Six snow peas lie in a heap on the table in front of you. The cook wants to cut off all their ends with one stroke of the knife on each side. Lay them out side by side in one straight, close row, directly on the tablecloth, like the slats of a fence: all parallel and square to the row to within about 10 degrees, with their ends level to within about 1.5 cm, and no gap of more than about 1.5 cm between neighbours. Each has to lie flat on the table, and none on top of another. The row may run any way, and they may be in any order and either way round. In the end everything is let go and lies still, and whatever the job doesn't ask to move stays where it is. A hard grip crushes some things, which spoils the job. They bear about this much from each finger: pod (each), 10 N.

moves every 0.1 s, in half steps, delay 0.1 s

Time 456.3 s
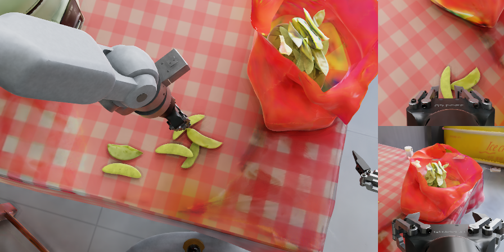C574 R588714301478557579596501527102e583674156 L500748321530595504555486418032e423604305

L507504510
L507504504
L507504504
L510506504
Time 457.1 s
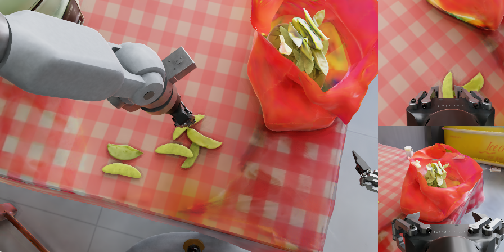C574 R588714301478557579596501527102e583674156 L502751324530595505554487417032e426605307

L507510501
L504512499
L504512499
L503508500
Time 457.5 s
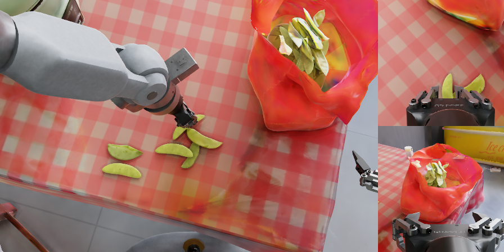C574 R588714301478557579596501527102e583674156 L503753324531595504554486417032e427607308

L501506501e492514500
L500506500e492514500
L499506501
L499504501
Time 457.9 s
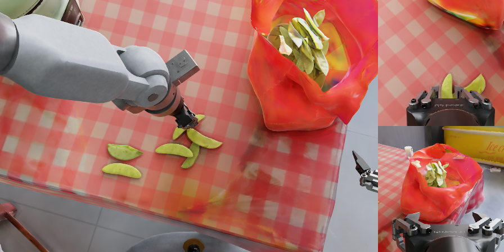C574 R588714301478557579596501527102e583674156 L503754323531595504553486417032e427609308

L500504500
hold
hold
hold
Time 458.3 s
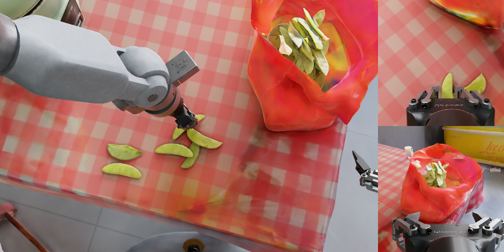C574 R588714301478557579596501527102e583674156 L503754323531595504554486417032e427610308

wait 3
L501502501
hold
L500502500500502500495
L500500500500502500495
L501500499500500500495
L501500499500500500495
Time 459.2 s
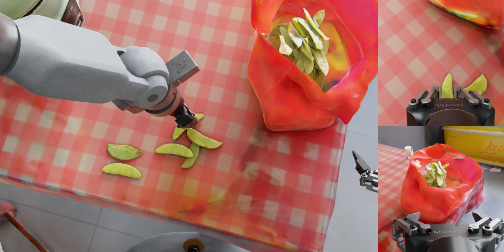C574 R588714301478557579596501527102e583674156 L503755324531595504553487416027e427610308

L500500497500500500495
L500500497499500501495
hold
hold
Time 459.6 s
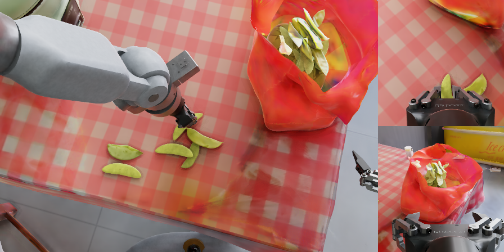C574 R588714301478557579596501527102e583674156 L504755324530595504553487416023e427610308

hold
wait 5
L492480500501504499500
L483458497503510500500
L467456491504522501500
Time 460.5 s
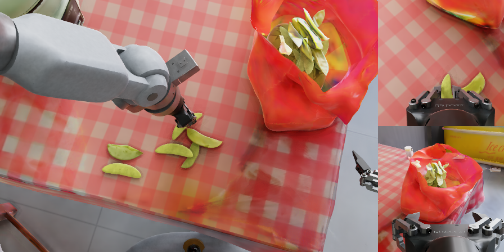C574 R588714301478557579596501527102e583674156 L503752324530595504551487415022e426608307

L460466481504532501500
L449478478504534501500
L449482478504534501500
L446488478503534500500
